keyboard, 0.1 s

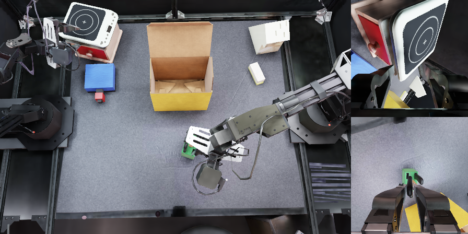R 67 813 138, -25 97 -6, -93 -22 31, 9. L -335 849 533, 60 59 54, 16 -75 64, 52. Camera 1010, -1 96 29, 100 1 0

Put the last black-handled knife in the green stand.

R> a5 r1 w3 k3 q1 l2 x9
